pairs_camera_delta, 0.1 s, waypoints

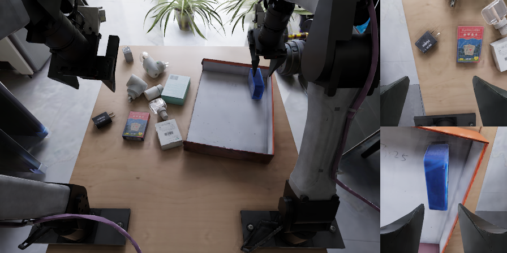R 212 -165 673, 3 41 91, 100 -2 -2, 44. L -221 -99 525, 4 17 98, 99 9 -6, 84. Camera 547, 0 -58 -82

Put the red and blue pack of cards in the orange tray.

R: position x=+30 y=-24 z=-69 rotation rx=+1.4 ry=-1.1 rz=+0.5 grip=+1 | L: position x=+40 y=+34 z=+49 rotation rx=-0.2 ry=-0.9 rz=-1.8 grip=-5
